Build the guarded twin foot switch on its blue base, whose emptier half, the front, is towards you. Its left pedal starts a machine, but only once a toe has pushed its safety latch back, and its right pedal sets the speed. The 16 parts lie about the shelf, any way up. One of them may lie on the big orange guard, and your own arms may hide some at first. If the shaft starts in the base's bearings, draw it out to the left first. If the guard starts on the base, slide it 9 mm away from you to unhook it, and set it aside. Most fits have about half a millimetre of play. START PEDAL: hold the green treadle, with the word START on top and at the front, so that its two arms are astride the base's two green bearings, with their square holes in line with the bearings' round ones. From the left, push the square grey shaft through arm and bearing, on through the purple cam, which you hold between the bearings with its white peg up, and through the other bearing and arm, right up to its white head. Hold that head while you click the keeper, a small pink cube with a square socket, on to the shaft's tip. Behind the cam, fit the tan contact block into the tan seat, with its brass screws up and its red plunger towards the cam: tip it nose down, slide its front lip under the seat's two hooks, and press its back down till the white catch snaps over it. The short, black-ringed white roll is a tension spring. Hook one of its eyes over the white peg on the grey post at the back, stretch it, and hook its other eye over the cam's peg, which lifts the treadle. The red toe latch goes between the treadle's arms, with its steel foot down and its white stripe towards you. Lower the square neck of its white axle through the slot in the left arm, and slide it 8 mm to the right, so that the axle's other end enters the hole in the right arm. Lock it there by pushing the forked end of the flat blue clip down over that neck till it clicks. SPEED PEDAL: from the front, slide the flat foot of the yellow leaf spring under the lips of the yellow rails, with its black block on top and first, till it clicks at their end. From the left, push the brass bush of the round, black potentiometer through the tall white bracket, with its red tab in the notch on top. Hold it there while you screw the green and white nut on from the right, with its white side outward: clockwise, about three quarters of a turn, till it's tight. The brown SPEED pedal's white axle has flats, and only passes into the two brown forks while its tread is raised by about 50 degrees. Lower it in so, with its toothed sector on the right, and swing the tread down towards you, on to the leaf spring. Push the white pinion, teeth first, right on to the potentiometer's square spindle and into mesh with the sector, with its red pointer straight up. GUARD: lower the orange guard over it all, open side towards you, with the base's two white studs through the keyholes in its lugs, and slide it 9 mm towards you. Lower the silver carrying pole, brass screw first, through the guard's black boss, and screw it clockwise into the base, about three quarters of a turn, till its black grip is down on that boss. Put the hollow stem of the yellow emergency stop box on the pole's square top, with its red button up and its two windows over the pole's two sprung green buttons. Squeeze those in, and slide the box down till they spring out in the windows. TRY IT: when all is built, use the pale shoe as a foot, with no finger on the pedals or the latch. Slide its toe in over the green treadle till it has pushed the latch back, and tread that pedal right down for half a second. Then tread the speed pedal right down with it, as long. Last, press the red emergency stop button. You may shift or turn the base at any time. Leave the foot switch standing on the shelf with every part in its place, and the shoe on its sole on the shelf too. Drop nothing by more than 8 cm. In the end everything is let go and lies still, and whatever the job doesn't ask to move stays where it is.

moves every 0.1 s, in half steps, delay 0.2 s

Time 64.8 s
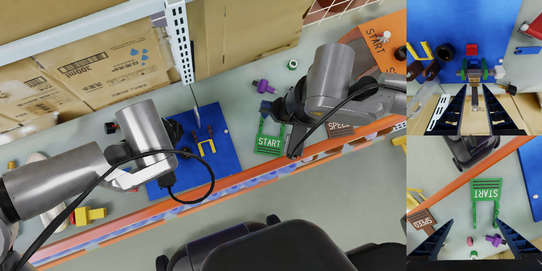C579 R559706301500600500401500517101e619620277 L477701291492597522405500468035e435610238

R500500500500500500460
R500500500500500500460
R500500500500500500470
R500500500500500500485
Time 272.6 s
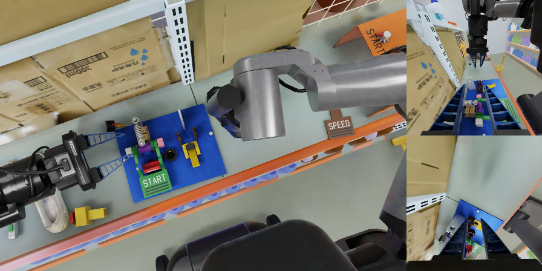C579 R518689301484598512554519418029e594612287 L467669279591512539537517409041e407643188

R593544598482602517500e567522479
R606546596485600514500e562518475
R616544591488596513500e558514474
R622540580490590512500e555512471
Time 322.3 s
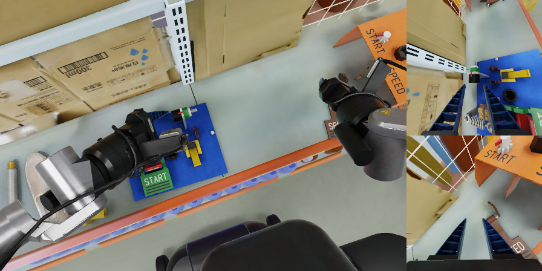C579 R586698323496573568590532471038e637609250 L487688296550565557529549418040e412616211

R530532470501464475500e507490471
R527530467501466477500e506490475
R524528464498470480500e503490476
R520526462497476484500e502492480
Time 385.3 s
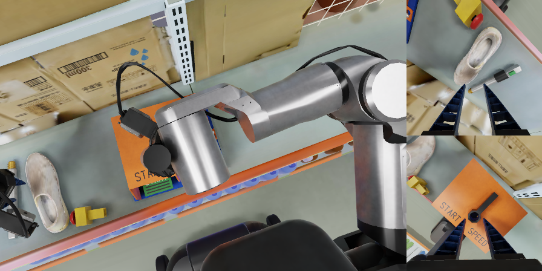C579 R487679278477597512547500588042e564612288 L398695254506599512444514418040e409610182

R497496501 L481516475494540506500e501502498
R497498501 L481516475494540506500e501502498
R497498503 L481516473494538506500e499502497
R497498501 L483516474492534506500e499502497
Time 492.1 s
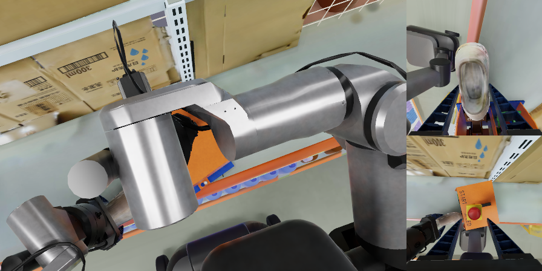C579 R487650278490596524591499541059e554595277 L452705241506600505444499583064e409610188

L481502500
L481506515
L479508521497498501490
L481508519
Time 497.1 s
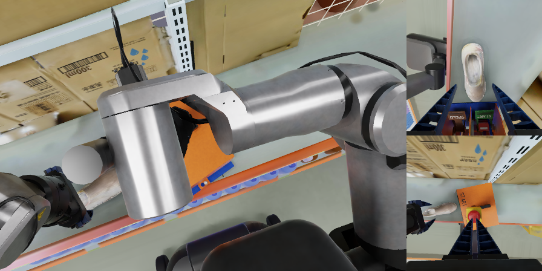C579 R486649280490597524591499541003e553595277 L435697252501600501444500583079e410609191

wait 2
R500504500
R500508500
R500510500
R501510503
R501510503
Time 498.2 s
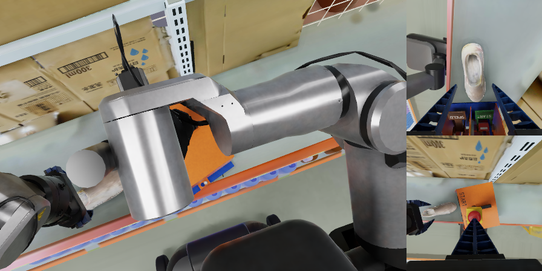C579 R486651280490596524591499541000e553596278 L435697252501600501444500583079e410609191

R501510503
R501512503
R501512503
R502508501
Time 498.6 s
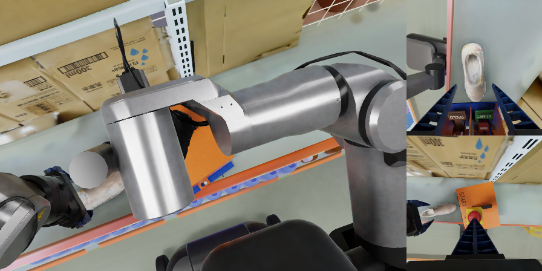C579 R486653280490596524591499541000e553597278 L435697252501600501444500583079e410609191

R502506501
R501506503
R501504503
R502506501
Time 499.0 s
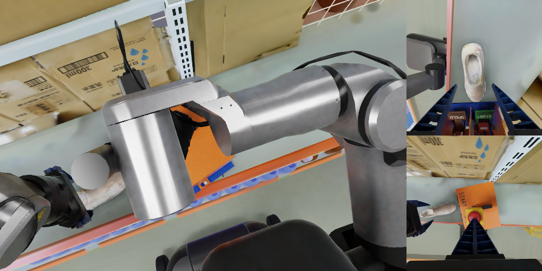C579 R486653280490596525591499541000e553597278 L435697252501600501444500583079e410609191

R502506501
R502506501
R501504503
R501504503
R502506501
R502506501
R502506501
R502506501
R506494502499500497514
R508482502499500497510
R508472502500500500507
R506470500
R506470502
R510474501500500500520
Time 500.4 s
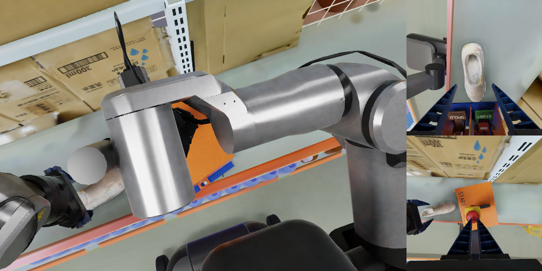C579 R488649280491597524591498542010e554595277 L435697252501600501444500583079e410609191

R516476503500502500520
R520476504500502500512
R520476502499500502521
R520476502501500503520
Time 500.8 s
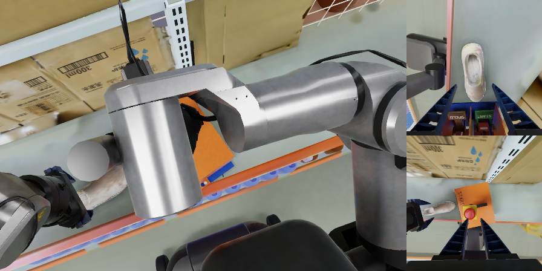C579 R490645280491597524591498541029e556593277 L435697252501600501444500583079e410609191

R520478502502500501512
R512486502
R504494501
hold
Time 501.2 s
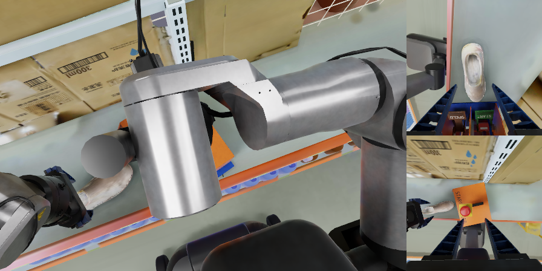C579 R494641281491597524591498541050e559592277 L435697252501600501444500583079e410609191

hold
hold
hold
hold
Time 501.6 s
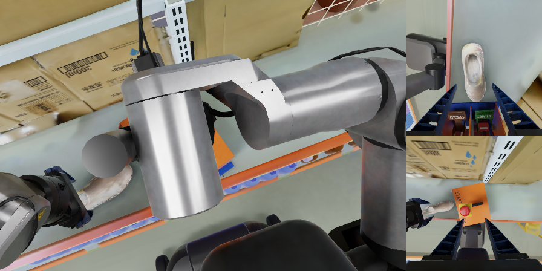C579 R494641281491597525591498541050e559592277 L435697252501600501444500583079e410609191

hold
hold
hold
hold
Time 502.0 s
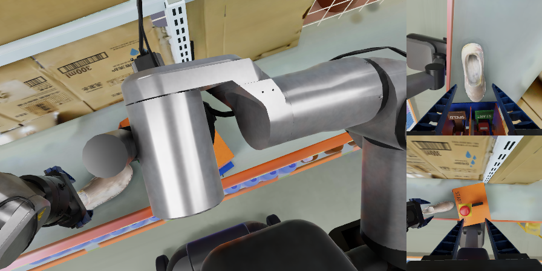C579 R494640281491596525591498541050e559592277 L435697252501600501444500583079e410609191

hold
hold
hold
hold
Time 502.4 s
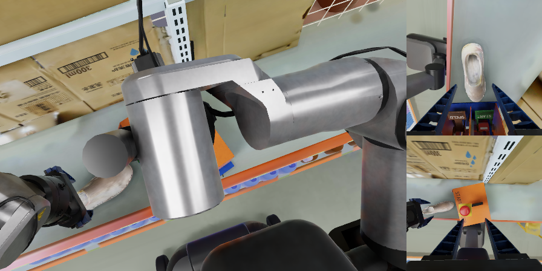C579 R494640281491596525591498541050e559592277 L435697252501600501444500583079e410609191

done
